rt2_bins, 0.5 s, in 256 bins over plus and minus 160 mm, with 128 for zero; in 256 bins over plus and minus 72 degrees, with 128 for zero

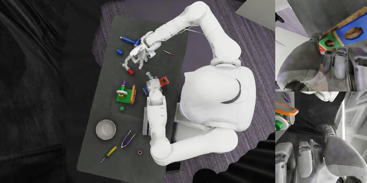R 468 -142 241, -9 99 -7, -93 -6 35, 69, tips -60 -50 201, -59 -132 199, -28 -72 101, -7 -73 95, 13 -82 86. L 304 -91 84, -13 -17 -98, 60 -80 6, 48, tips -52 63 198, -51 123 198, -26 75 101, -7 77 96, 12 80 85. Camera 393 244 1402, 3 -20 -98, -99 -14 0

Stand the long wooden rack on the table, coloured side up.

0 128 128 128 128 128 128 61 128 128 128 128 128 128 128 128 128 128 128 128 128 128 128 118 123 96 145 116 114 255 128 128 128 128 128 128 128 128 128 128 128 128 128 128 128
